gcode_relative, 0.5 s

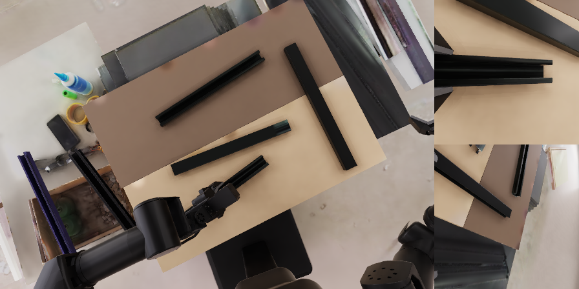R 360 -534 217, 71 41 -58, 50 -87 0, 107. L 292 19 54, 13 -48 -87, -96 -28 1, 37. Camera 396 -24 919, 5 1 -100, -35 -94 -3

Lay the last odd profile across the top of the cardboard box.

T2 G91 G1 X0.2 Y-0.2 Z27.5 A0.0 B0.0 C0.0 S0.0
